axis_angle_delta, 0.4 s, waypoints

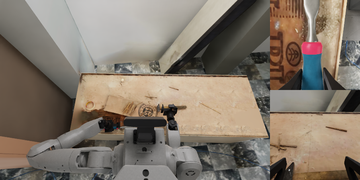R 445 -238 146, 93 1 -37, 1 -100 -1, 89. L 258 259 41, 1 -25 -97, -100 -5 0, 31. Camera 9 31 1378, 43 2 -90, 2 -100 -1

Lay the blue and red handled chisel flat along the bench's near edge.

right position: 0.1 0.1 0.2
left position: -0.9 0.1 -2.3; rotation: -0.03 0.98 -0.18 0.6; gripper: 0.0
